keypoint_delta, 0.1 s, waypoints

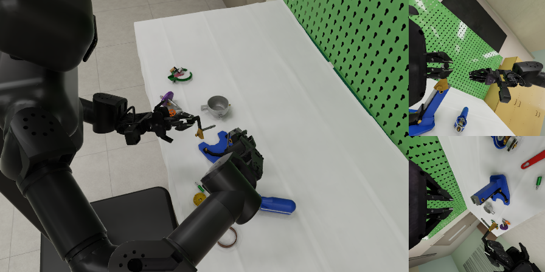R 124 767 591, 16 41 90, -69 -60 40, 16. L -45 783 670, 96 -24 -15, 14 86 -49, 14. Camera 1050, 0 79 61, 100 0 0

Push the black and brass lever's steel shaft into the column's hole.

R500500500502501499496496503 L510513490498485510501508495
